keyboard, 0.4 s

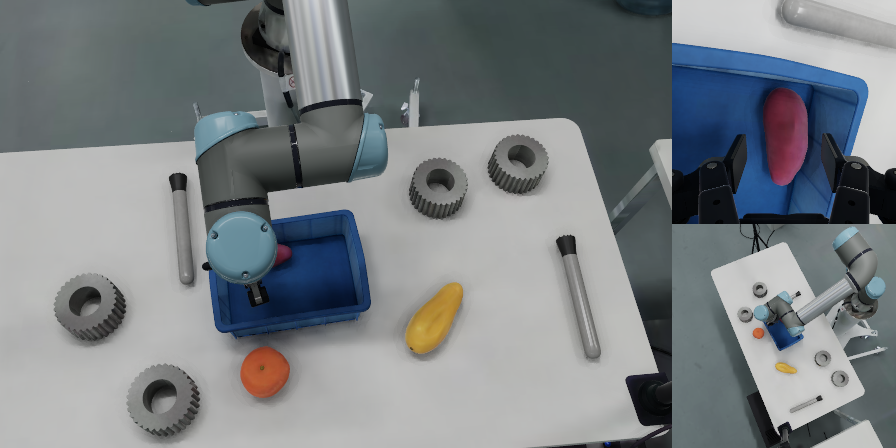R -131 882 379, -12 93 34, -32 -36 88, 59. Camera 966, 1 89 45, 100 -1 0

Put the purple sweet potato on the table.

> a3 f19 w7 x1
